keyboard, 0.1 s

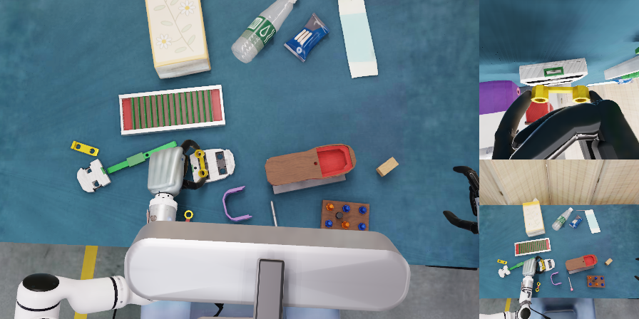R 413 910 109, -63 66 41, 6 -48 88, 83, tips -29 85 131, -40 151 140, -43 79 92, -54 79 74, -68 84 61. L -94 1080 195, 85 47 24, -20 -13 97, 64, tips 36 82 129, 53 140 138, 49 78 87, 63 78 74, 72 83 55. Camera 1117, 0 98 19, 100 0 0

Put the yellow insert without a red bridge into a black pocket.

R> z4 L> f2 s1 x21
